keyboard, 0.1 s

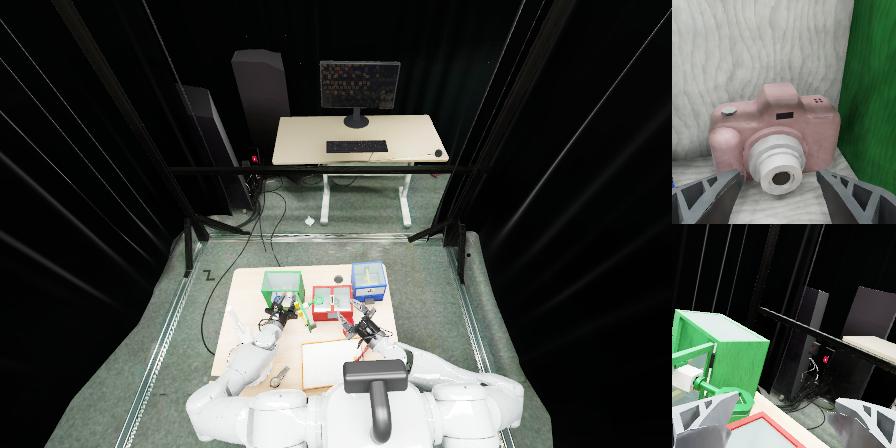R 25 1036 438, -67 2 75, 72 -25 65, 55. L -232 1207 555, 21 34 92, 98 0 -22, 42. Camera 1274, -1 77 64, 100 1 0

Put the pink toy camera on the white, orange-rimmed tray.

L> d1 w2 x1
